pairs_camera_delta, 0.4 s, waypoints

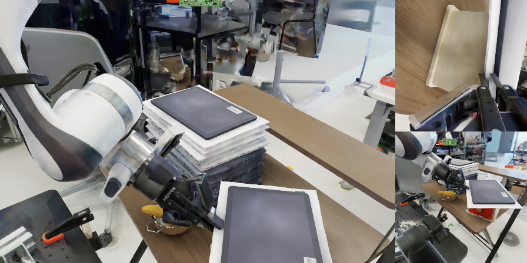R 32 169 604, 78 62 6, 56 -66 -50, 10. Camera 572, 0 -86 -51

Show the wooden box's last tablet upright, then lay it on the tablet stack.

position x=-39 y=-2 z=-11 rotation rx=-2.9 ry=+10.5 rz=-10.3 grip=-9
